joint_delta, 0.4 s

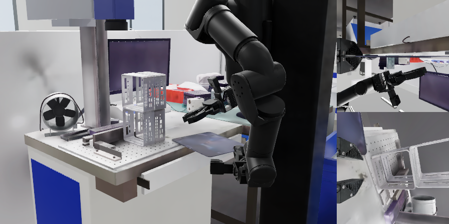R joints 7 -57 44 -112 -29 -9 20, 290 -42 65, 33 88 -34, 92 -37 -9, 37. L joints 54 18 -25 -85 65 -2 -61, 6 3 4, 68 -73 0, 0 0 100, 2. Camera -657 1115 456, 66 -72 -23, -74 -67 0

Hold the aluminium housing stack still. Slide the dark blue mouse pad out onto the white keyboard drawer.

R620379439417424481375511 L458489470476506514563498
